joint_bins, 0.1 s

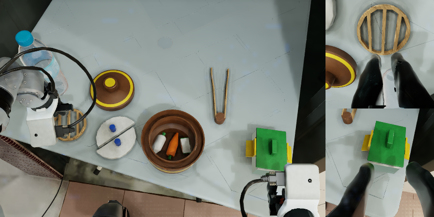R joints 29 -64 -32 -46 81 55 -25, 236 -249 113, 79 -3 -62, 7 -99 14, 34. L joints -84 50 -98 56 39 -67 -24, 341 235 75, 15 3 -99, -23 97 -1, 11. Camera 88 -32 681, 43 5 -90, 11 -99 0

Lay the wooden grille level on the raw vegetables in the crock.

127 127 127 128 129 128 128 124 129 127 128 128 129 130 129 36
